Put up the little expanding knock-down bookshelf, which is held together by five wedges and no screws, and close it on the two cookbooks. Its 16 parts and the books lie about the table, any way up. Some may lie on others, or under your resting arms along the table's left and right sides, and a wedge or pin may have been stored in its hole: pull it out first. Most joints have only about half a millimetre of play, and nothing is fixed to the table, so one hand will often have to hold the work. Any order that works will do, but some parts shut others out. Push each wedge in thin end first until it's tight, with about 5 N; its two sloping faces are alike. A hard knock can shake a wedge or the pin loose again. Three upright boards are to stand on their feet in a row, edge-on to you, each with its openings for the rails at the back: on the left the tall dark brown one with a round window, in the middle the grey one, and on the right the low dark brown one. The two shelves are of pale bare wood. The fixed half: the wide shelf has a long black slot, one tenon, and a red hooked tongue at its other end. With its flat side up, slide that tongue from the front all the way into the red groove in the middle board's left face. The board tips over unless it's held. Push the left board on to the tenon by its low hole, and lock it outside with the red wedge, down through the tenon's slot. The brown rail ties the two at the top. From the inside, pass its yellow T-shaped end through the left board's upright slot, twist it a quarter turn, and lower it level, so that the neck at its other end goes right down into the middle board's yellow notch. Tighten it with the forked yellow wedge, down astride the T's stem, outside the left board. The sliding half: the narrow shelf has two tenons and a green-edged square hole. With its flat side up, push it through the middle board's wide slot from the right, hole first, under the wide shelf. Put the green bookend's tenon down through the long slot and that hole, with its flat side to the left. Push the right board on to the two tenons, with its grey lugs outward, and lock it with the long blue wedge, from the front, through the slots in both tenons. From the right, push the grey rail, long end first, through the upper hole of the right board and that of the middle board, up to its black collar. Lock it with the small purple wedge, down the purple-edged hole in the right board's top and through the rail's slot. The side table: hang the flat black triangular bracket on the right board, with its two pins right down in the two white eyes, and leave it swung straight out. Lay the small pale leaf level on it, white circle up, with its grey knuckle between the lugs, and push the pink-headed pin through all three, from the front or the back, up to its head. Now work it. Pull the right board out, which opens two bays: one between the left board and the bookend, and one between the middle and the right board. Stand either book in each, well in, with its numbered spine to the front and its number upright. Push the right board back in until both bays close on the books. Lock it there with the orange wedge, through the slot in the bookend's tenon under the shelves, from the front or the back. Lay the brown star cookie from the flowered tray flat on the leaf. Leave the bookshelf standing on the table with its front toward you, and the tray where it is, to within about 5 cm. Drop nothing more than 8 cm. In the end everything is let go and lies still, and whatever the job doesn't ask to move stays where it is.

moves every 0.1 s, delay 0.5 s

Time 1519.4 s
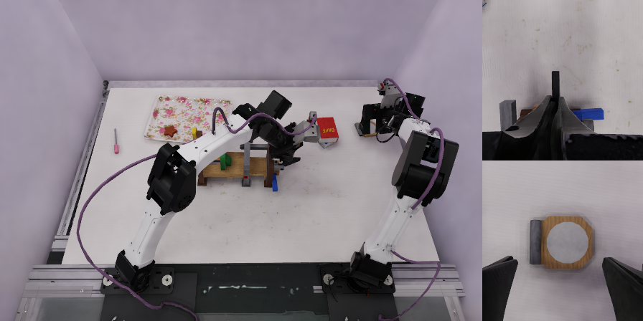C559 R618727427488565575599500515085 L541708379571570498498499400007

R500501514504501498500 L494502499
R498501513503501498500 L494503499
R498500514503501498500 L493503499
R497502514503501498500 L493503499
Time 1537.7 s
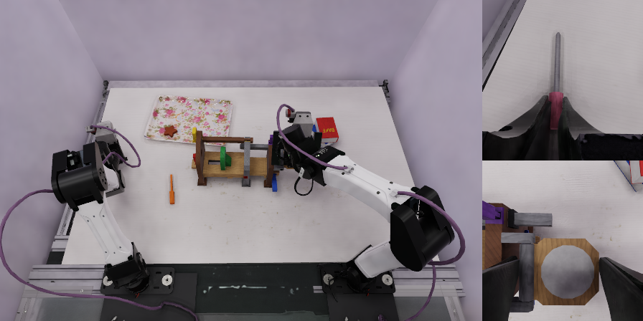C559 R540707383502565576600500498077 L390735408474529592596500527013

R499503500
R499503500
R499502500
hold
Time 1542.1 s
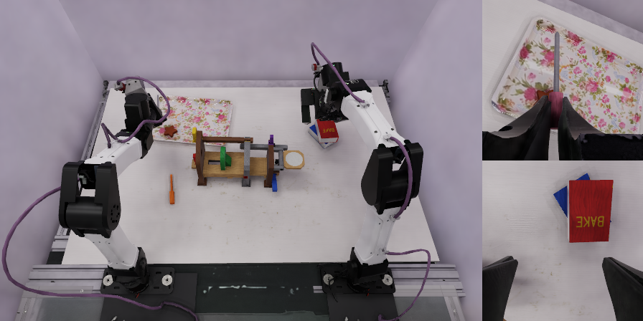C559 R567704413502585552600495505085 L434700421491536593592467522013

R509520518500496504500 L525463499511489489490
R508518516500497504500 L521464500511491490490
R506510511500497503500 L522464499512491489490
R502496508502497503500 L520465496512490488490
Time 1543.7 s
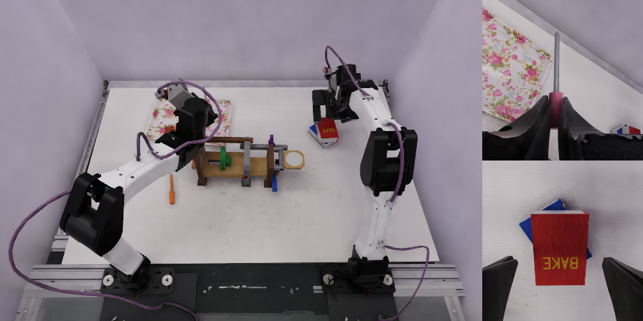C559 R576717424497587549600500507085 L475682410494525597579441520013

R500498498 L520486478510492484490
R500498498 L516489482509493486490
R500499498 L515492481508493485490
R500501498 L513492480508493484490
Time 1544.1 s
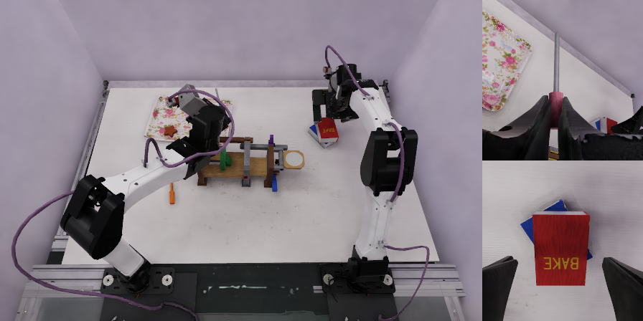C559 R576717424496587549600500508085 L485678404496520598573434517013

R500503498 L517495475508493483490
R500503498 L514495479507494485490
R500503498 L513496479507494485490
R500503498 L512498478507494484490
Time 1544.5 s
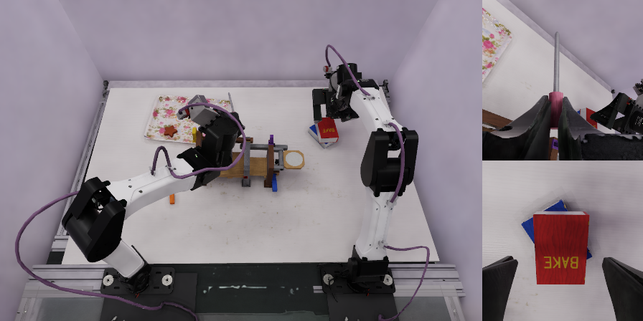C559 R576716424496587550600500508085 L495676396498516599567427513013

R500503498 L515503473507495483490
R500503498 L513503478505495485490
R500503498 L512505478505496485490
R500503498 L511508479504495484490
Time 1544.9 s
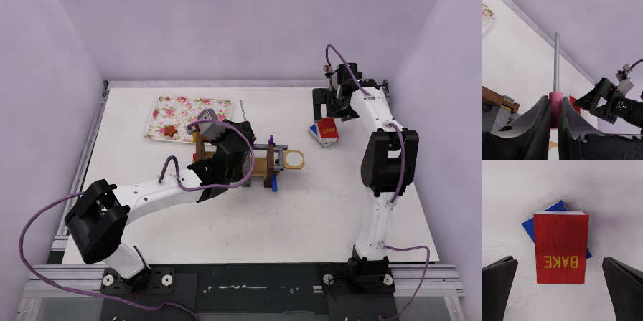C559 R576715424496586550600500508085 L504676388501512599560421509013

R500503498 L515514473504496484490
R499502499 L512515478503497486490
R499501500 L511516477502497486490
L508517477502497484490
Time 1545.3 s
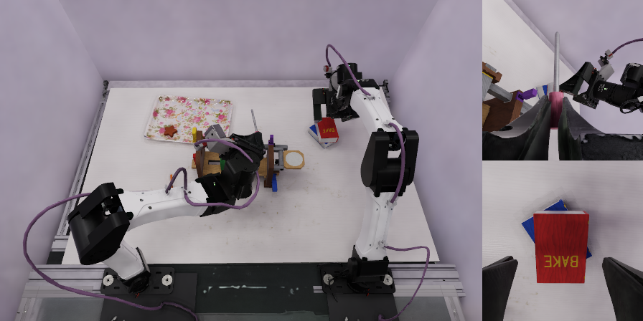C559 R576715424496587550600500508085 L511676379505508600552415505013

L511519472502498483490
L509519476501498486490
L507520476501498485490
L505519476501498483490
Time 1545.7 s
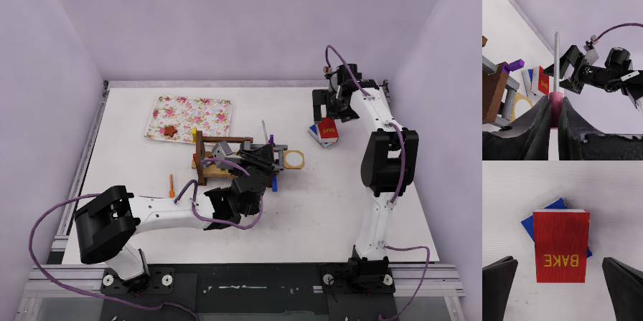C559 R576716423496587549600500508085 L518678370509505599543410501013

L505523471500499482490
L506529467499501481490
L504529467499502480490
L499523476499500481490
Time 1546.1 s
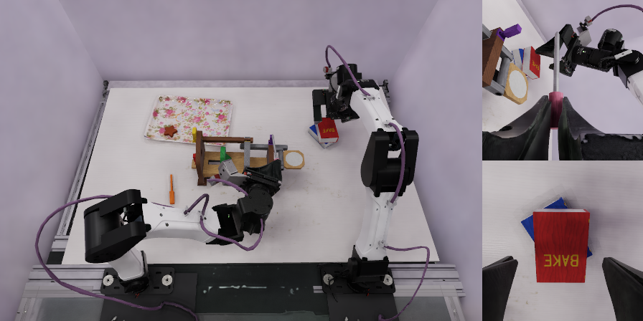C559 R576716423496587549600500508085 L524682360514503599533406499013

L498525478498501480490
L497524479498502478490
L495531486497503481490
L494534494497502486490
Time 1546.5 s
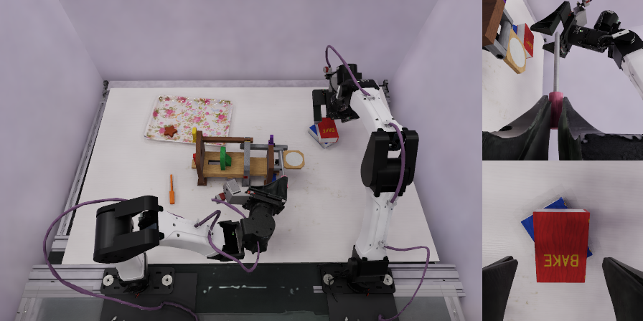C559 R576716423496587549600500508085 L528688350520502598521402497013

L492529502498501489490
L493519504498500490490
L493514510499499493490
L493510515499498495490
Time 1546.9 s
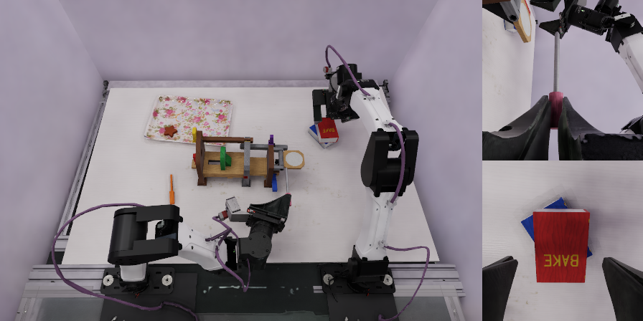C559 R576716423496587549600500508085 L531698340528500596506400498013

L493510518499497496490
L493511517499497497490
L494512515499498498490
L494510514
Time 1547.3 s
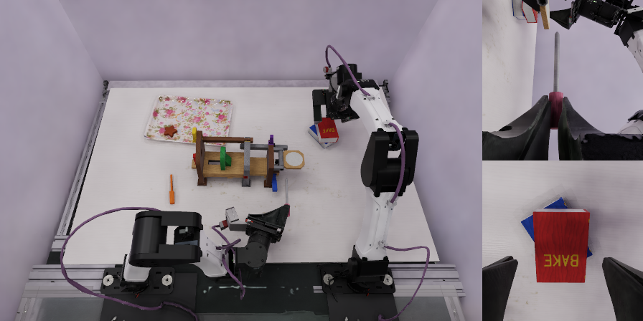C559 R576716423496587549600500508085 L531705338531500595501400500013

L494510515499498498490
L494510514500497498490
L494509511500497498490
L494507509500497498490
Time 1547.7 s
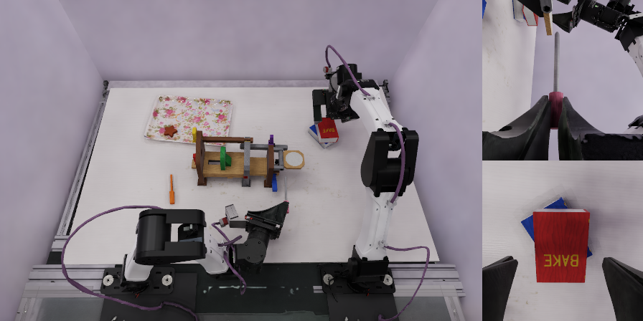C559 R576716423496587549600500508085 L531706342530500595500400500013

L494504507500498497490
L494503507500497497490
L494503507500497497490
L493504508500497498490
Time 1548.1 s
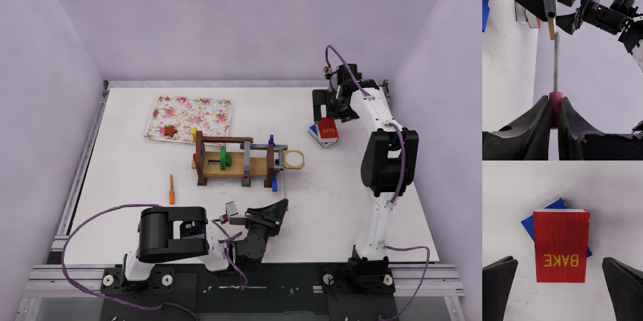C559 R576716423496587549600500508085 L531708344530500595501400500013

L494504507500497498490
L495503505
L496502501
L497501500
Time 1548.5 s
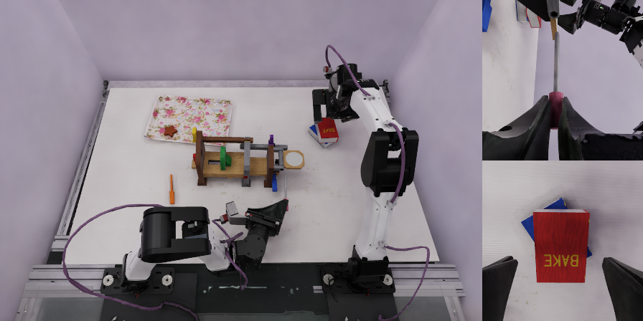C559 R576716423496587549600500508085 L531708344531500595500400500013

L497501500
L498502500
L498502500
hold
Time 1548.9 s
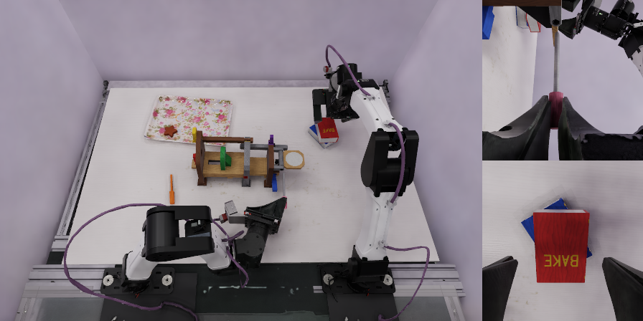C559 R576716423496587549600500508085 L530708346529499596498400500013

hold
hold
hold
hold
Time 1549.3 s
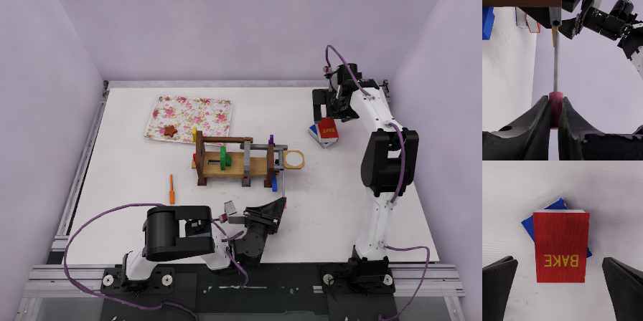C559 R576716423496587549600500508085 L530708346529499596498400500013

R500507505501500500492 L501500500
R500513510502500500492 L500500502500500501490
R500520512502500500494 L500500503
R500524513 L500501503
R500522511 L500501504
R500520508500500500500 L500501504
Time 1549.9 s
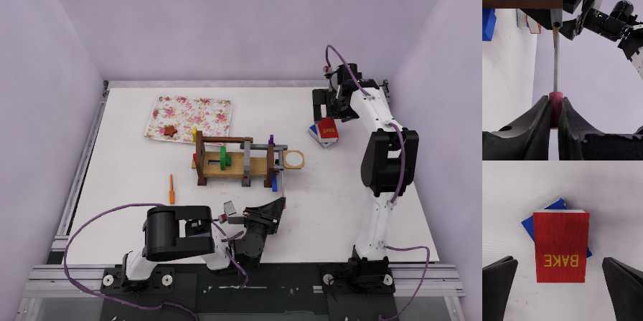C559 R576716423496587549600500508085 L529709346528499596498400500014

R500518505 L500501504500499502490
R500518504 L500501504
R500514504 L501501503
R500514504 L501501503
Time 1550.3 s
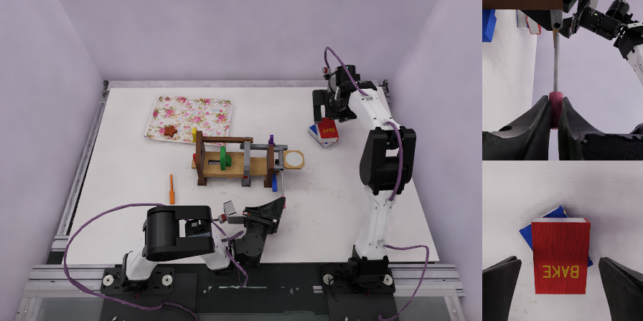C559 R576719426496586550600500508078 L529709346528499596498400500014

R500516503 L501501503
R500518503499500500500 L501500503
R499517501 L501500502
R500515500 L502499501
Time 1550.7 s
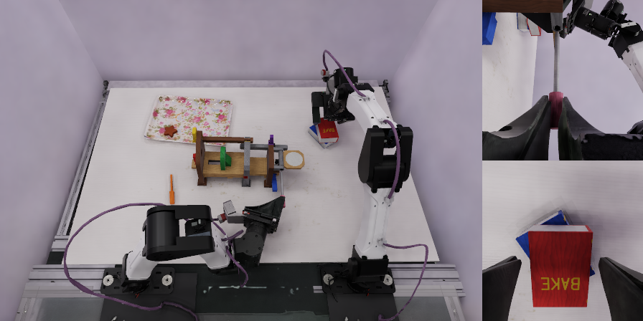C559 R576723427496587550600500508078 L529709347528499596498400500014

R500511500 L502498500
R500508500 L503498500
R500508500 L503497500
R500508500 L503497500
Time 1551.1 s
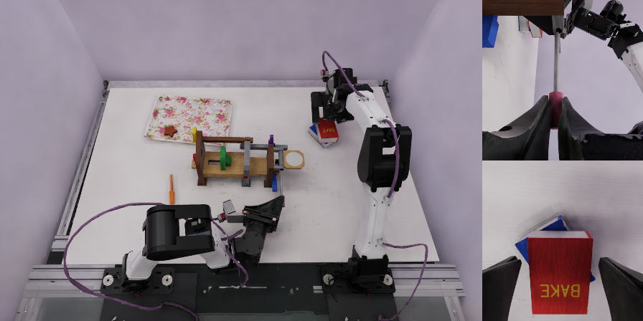C559 R576725428496587550600500508078 L528709348527500596500400500014

R500508500 L502497500
R500509498 L502497500
R500508498 L501498500
R500505498 L501498499
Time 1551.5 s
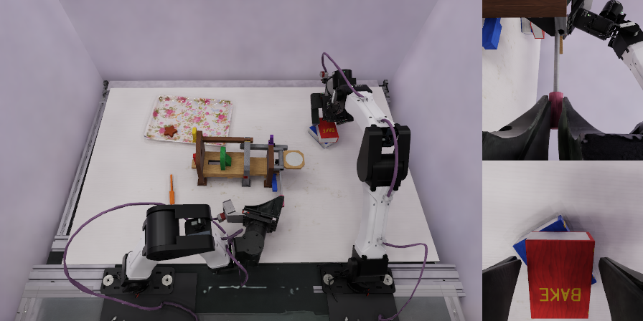C559 R576725428496587549600500508078 L528710348527500596500400500014

R500502499
hold
hold
hold
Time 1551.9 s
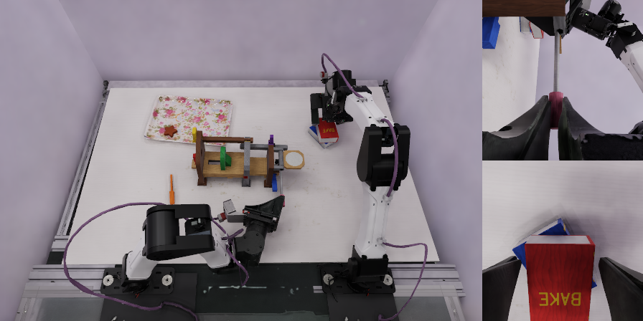C559 R576726429496586550600500508078 L529709348527500596500400500014

R500499499500500500460 L501498499
R500499499500500500460 L501498499
R500499500500500500460 L501498499
R500499500500500500460 L501498499
R500499500500500500460 L501498500
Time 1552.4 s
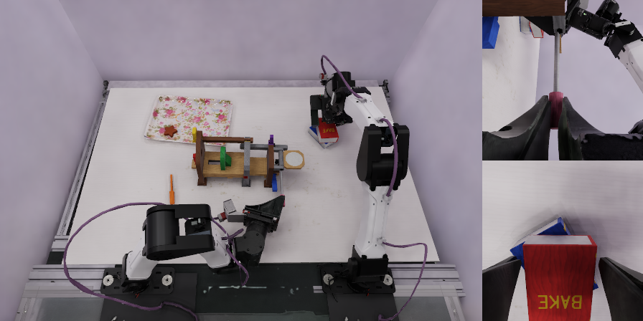C559 R576728428496587549600500508078 L529709348527500596500400500014

R500499500500500500460 L501498501
R499498500 L501499502
R500499500 L501499503500501499490
L500499504
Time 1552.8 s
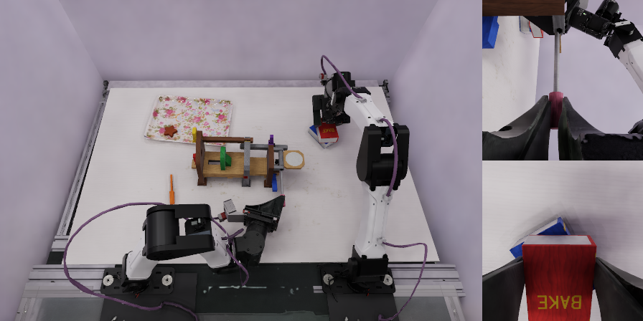C559 R576728428496587549600500508062 L529709348527500596500400500014

L500500506
L499500507
L500500508
L500500508
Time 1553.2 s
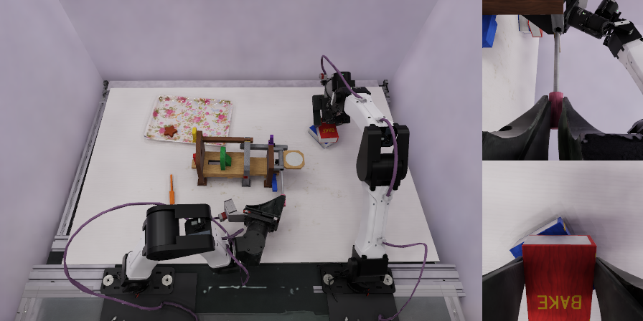C559 R576728428496587549600500508062 L529709348527500596500400500014

L500500509
L500501509
L500501509
L500501509
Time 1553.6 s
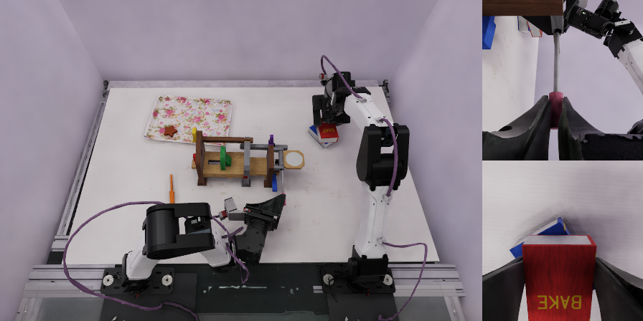C559 R576728428496587549600500508062 L530709349528500596500400500014

L500501509
L500501507
L500501505
L500501503
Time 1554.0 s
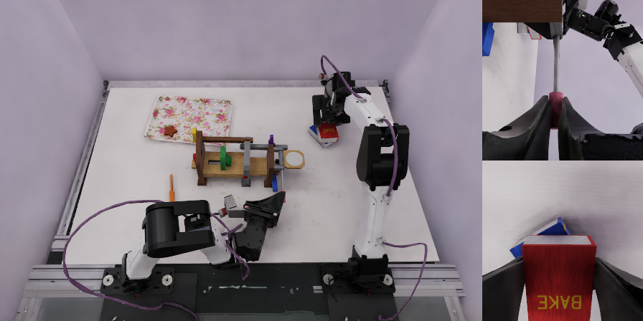C559 R576728428496587549600500508062 L529709351528500596499400500014

L500501503
L500501502
L500501502
hold
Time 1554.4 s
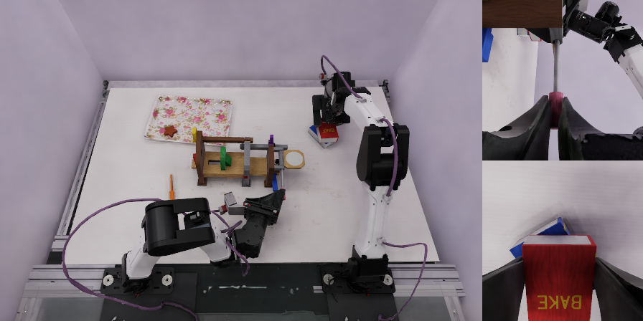C559 R576728428496587549600500508062 L529709353528500596500400500014

hold
hold
hold
hold
L500501502
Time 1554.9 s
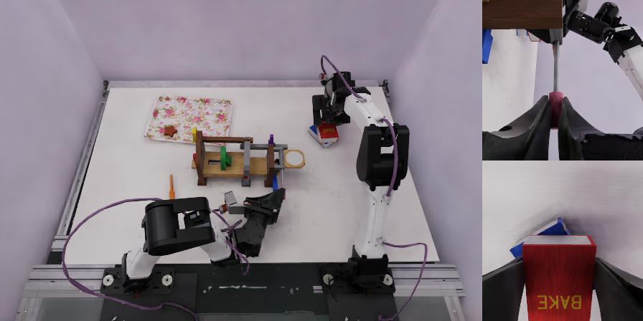C559 R576728428496587549600500508062 L530709353528500596500400500014

L501501504
L501501507500499501490
L502501508
L502501508
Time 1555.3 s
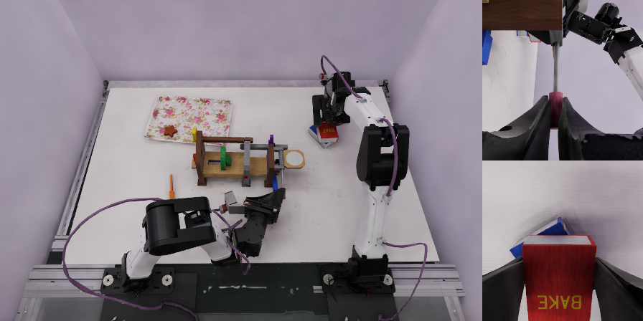C559 R576728428496587549600500508062 L530709354528500596499400500014

L502501509
L501502509
L501502510
L500502511
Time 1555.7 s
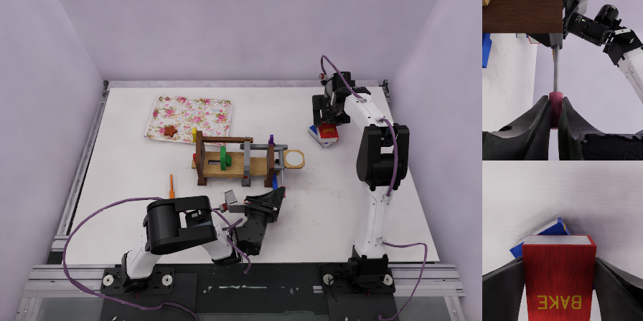C559 R576728428496587549600500508062 L530709355527500596499400500014

L499502512
L499502512
L499502512
L498502513
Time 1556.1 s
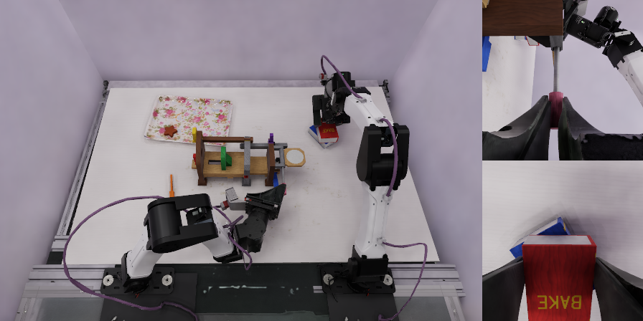C559 R576728428496587549600500508062 L530708357527499596498400500014

L498502513
L497501513500498501490
L497502514
L496502512
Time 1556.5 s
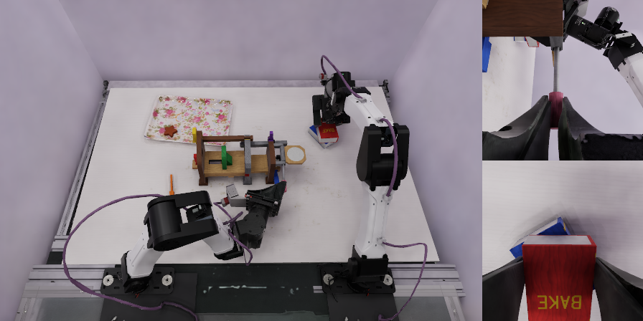C559 R576728428496587549600500508062 L531708359528499596498400500014

L496502510
L495502508500497502490
L495501507500497502490
L494502507500497502490
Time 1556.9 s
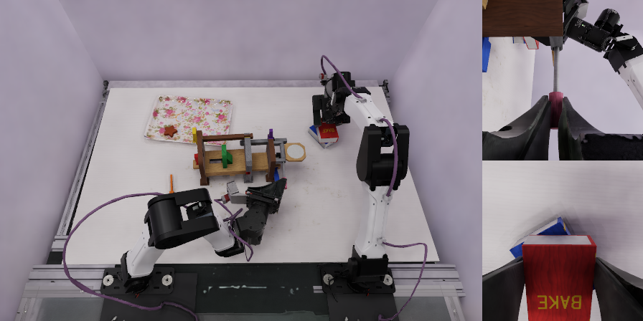C559 R576728428496587549600500508062 L531708362528499596498400500014

L495502507500497502490
L495502507500497502490
L496502505
L496502503
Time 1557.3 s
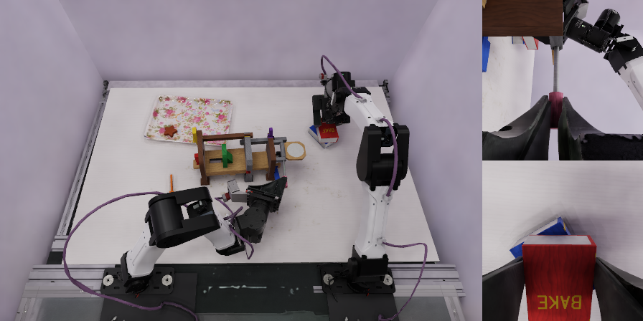C559 R576728428496587549600500508062 L531708363529499596498400500013

L496502502
L497502501
L497502501
L497502501
L497502501
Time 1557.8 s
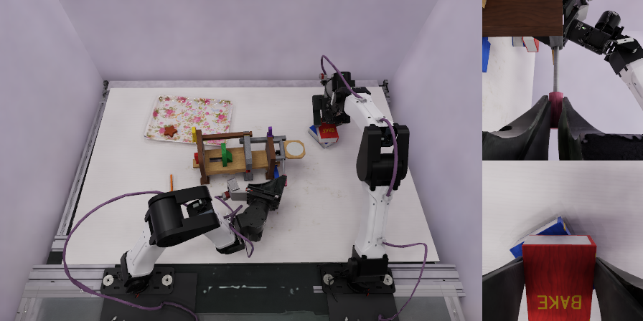C559 R576728428496587549600500508062 L531708364528499596499400499013

L497501501
L497501501
L497502501
L497502501
L497501501
R500499500500500500519 L497501501
R500500499500500500519 L497501501
R500496497499500500518 L497501501
R500491495 L498501501
R500485494 L498501501
R500479493
R501468493
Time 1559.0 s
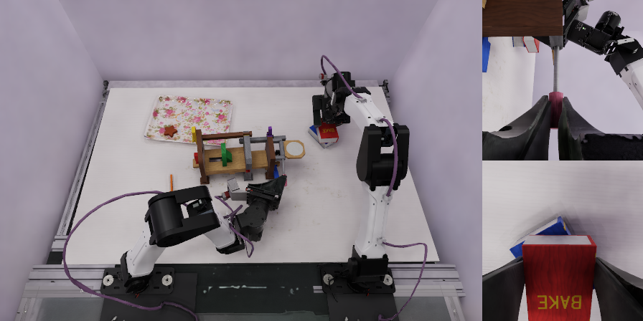C559 R576728428496587549600500508070 L531708364528499596499400499013

R501456493505500500500
R498458488501500500500
R495465481495500500500 L499501500500498500490
R494476475489500500500
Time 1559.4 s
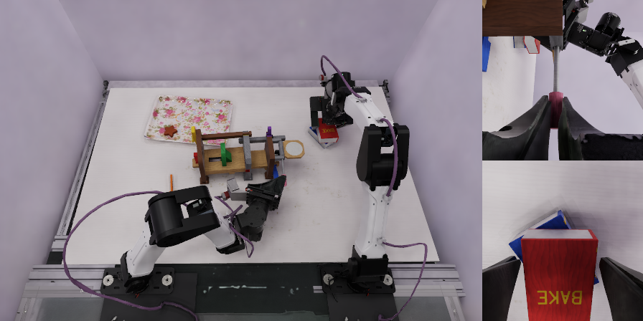C559 R576728426496589546600500508079 L531709364528499596499400500013

R494486469485501500500 L499501500499497500490
R487487468484501500500 L501501499499497500490
R480484469485502499500 L503501498
R474481472487502498500 L505501497499497500490
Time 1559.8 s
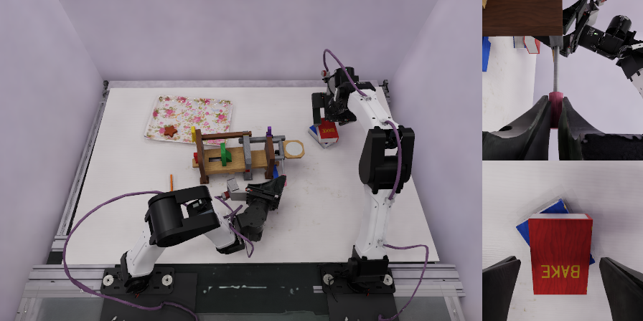C559 R576719424496588547600500508079 L531709364528499596499400500013

R471483471487503497500 L506501496
R479496474487503497500 L506501495
R480498475488504497500 L507500494499500498490
R479498475490505496500 L508500494
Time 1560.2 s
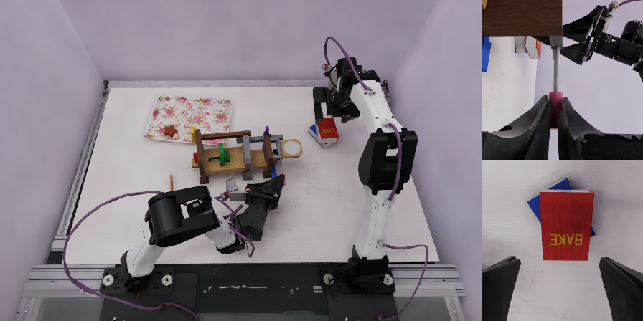C559 R574710418496592540600501508079 L530709365524500597500400500013

R477494477492505496500 L509500493
R472491479495505496500 L510499493499502497490
R466491480497504496500 L512499492500502497490
R466495481498505496500 L512499491500502497490
